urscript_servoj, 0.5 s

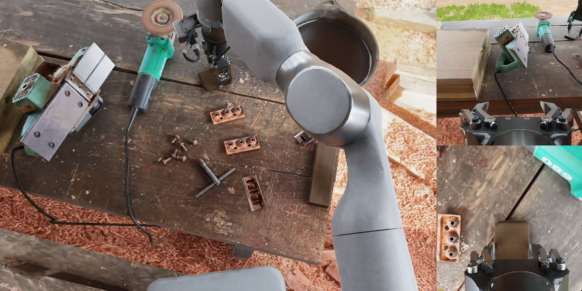R joints -144 -89 79 31 41 -7 -74, 676 -67 18, 2 0 -100, 96 27 2, 60. L joints 137 -50 -110 -123 -55 31 47, 299 451 154, 75 -29 -59, -37 -93 -2, 88. Camera 130 -6 885, 37 -4 -93, -12 -99 0
servoj([-2.5207, -1.5573, 1.3731, 0.5445, 0.7132, -0.1135, -1.2953]) # right
rq_move(82) # right
servoj([2.3927, -0.8777, -1.9171, -2.1446, -0.9521, 0.5365, 0.8198]) # left
rq_move(0) # left

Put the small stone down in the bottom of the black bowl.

servoj([-2.3162, -1.4680, 1.3994, 0.7399, 0.7231, -0.1744, -1.3058]) # right
rq_move(125) # right
